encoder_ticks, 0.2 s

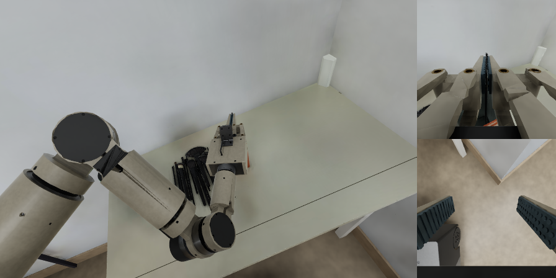R joints 118 -87 69 82 -9 -59 -154, 411 -447 -235, 32 -3 -95, -2 -100 2, 76. L joints -44 105 43 -98 -36 102 -145, 696 183 210, 95 24 -20, 25 -97 5, 2. Base. Head 25 53. Camera 341 19 607, 53 39 -75, 35 -91 -23
3388,1056,2834,2984,1943,1382,295,76,1548,3237,2532,936,1641,3207,404,2,0,0,2048,2331,2650

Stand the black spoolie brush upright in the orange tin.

3388,1056,2834,2984,1943,1382,295,76,1565,3242,2548,948,1649,3203,393,0,0,0,2048,2330,2649
